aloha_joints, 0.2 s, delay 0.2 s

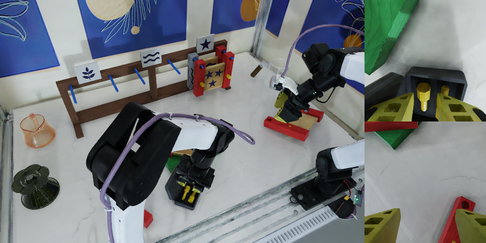R joints -13 63 50 -61 -30 -58, 226 -271 140, 33 44 -83, 77 -63 -3, 55. L joints -63 99 61 -54 -11 -16, 158 69 29, 14 13 -98, -71 -68 -19, 22. Camera -200 257 693, 65 -29 -70, -41 -91 0
[-1.094, 1.733, 1.063, -0.944, -0.191, -0.276, 0.24, -0.220, 1.104, 0.876, -1.071, -0.524, -1.019, 0.59]

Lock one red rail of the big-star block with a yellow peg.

[-1.092, 1.770, 1.057, -0.926, -0.185, -0.283, 0.23, -0.220, 1.104, 0.876, -1.071, -0.524, -1.019, 0.59]
